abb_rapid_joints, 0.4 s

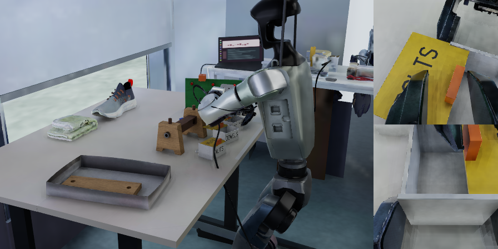R joints -13 -60 20 33 40 -30 82, 219 -204 23, 17 85 -49, 98 -18 2, 56. L joints -68 13 -65 4 -51 39 -3, 243 -172 58, 13 -82 -56, -99 -15 -1, 24. Camera -339 1240 549, 45 -83 -33, -88 -47 0
T_ROB_R: MoveAbsJ [-13.5,-60.3,20.0,32.7,39.7,-29.8,81.7], vmax, fine, tool0;
T_ROB_R: g_MoveTo 56.0;
T_ROB_L: MoveAbsJ [-68.0,13.1,-64.9,3.6,-51.3,39.4,-2.6], vmax, fine, tool0;
T_ROB_L: g_MoveTo 24.3;

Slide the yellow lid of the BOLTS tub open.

T_ROB_R: g_MoveTo 15.8;
T_ROB_L: MoveAbsJ [-70.1,12.0,-64.6,9.0,-50.2,37.5,-5.9], vmax, fine, tool0;
T_ROB_L: g_MoveTo 23.7;
